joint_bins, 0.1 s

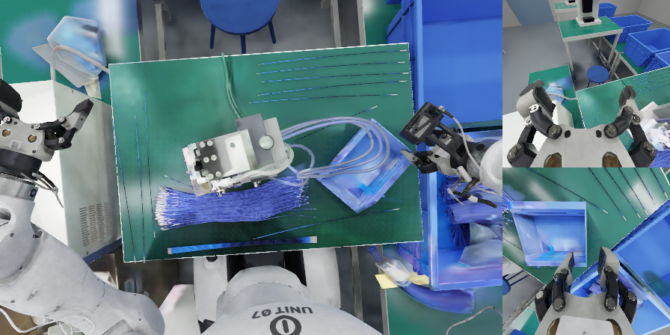R joints -113 -14 113 -124 -17 -16 67, 334 -321 110, 29 29 -91, 71 -70 0, 45. L joints 83 -84 -122 -127 50 -32 -63, 460 338 269, 93 -28 -25, -29 -96 1, 120. Camera 310 25 750, 0 0 -100, -8 -100 0

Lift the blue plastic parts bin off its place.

128 128 128 128 127 128 128 95 128 128 128 128 128 128 128 255
